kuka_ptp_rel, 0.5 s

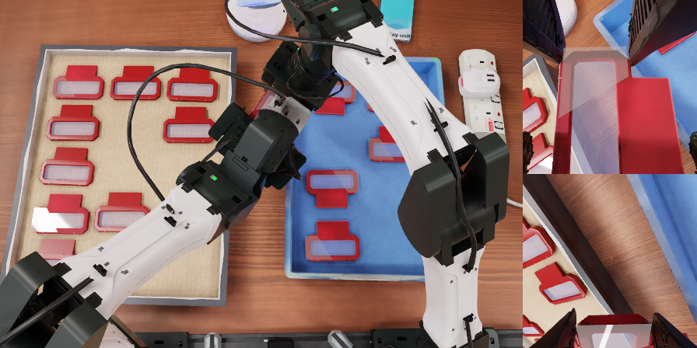R joints 26 125 115 -68 -17 59, 404 -7 145, 6 35 -93, -53 -78 -33, 45. L joints -42 89 53 -10 -20 9, 344 22 136, 70 -17 -69, -53 -78 -34, 91. Camera 35 22 888, 30 0 -95, -1 -100 -1

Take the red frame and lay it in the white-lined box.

R: PTP_REL {A1 0.06, A2 -0.04, A3 -0.32, A4 0.34, A5 0.10, A6 0.15}
R: GRIP(31.5)
L: PTP_REL {A1 -0.13, A2 0.08, A3 0.00, A4 0.03, A5 0.19, A6 -0.07}
L: GRIP(54.6)
